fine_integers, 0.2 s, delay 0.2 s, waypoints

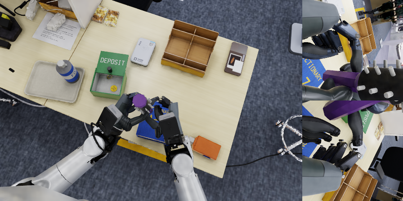R 353 51 217, 1 100 -5, 99 0 15, 18, tips 21 90 50, 6 138 129, -22 86 78, -43 102 81, -63 119 75. L 350 51 243, 26 -96 14, -96 -27 -8, 20, tips 21 -60 63, 14 -130 134, -18 -102 59, -38 -117 64, -56 -130 67. Camera 195 -10 851, 28 9 -96, 29 -96 0
35332,5145,21711,-11799,-13557,-12960,1842,2137,9024,4996,617,13783,12872,-2237,8641,7811,-4323,10208,8149,-6279,11943,7529,34971,5148,24302,12537,-10440,15392,1956,2068,-5968,6286,1391,-12951,13353,-1808,-10169,5878,-3750,-11745,6364,-5554,-12975,6727

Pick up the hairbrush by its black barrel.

35279,5209,21753,-11790,-13544,-12972,4446,2179,9003,4999,617,13781,12871,-2238,8641,7808,-4323,10208,8148,-6279,11943,7529,34968,5240,24255,12571,-10395,15525,0,2066,-5958,6267,1397,-12995,13376,-1808,-10169,5878,-3750,-11745,6364,-5554,-12975,6727
